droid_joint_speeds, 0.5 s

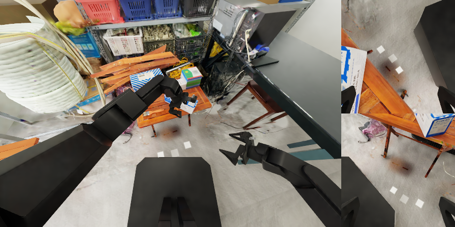R joints 36 39 -9 -115 -29 36 27, 325 -252 156, 52 55 -65, 72 -69 0, 99. L joints 45 -5 -50 61 39 -74 -67, 520 -49 153, -17 -40 -90, -92 38 0, 99. Torso joints 140. Base. Camera 216 24 631, 50 0 -86, 0 -100 0

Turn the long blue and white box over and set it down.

[0.00, 0.00, 0.00, 0.00, 0.00, 0.00, 0.00, 0.01, 0.00, 0.00, 0.00, 0.00, 0.00, 0.00, 0.00, 0.01, 0.000, 0.045, 0.022, -0.029]
